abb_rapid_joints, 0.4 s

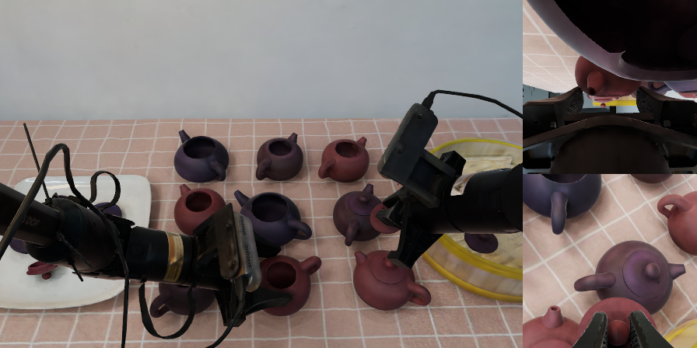R joints 23 90 -47 17 13 -53, 352 -123 127, 54 32 -78, 77 -55 31, 12. L joints -17 116 -48 80 -53 -29, 308 20 56, 14 -85 -51, 99 16 2, 64. Camera 17 33 554, 69 1 -73, 0 -100 -1
T_ROB_R: MoveAbsJ [23.1,89.8,-47.5,17.5,13.0,-52.9], vmax, fine, tool0;
T_ROB_R: g_MoveTo 12.0;
T_ROB_L: MoveAbsJ [-17.0,116.4,-47.6,79.6,-53.4,-28.9], vmax, fine, tool0;
T_ROB_L: g_MoveTo 64.0;

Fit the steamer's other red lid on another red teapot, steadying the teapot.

T_ROB_R: MoveAbsJ [22.1,94.4,-49.9,59.7,26.8,-97.0], vmax, fine, tool0;
T_ROB_R: g_MoveTo 6.7;
T_ROB_L: MoveAbsJ [-16.7,117.5,-47.0,79.8,-52.6,-28.5], vmax, fine, tool0;
T_ROB_L: g_MoveTo 63.7;
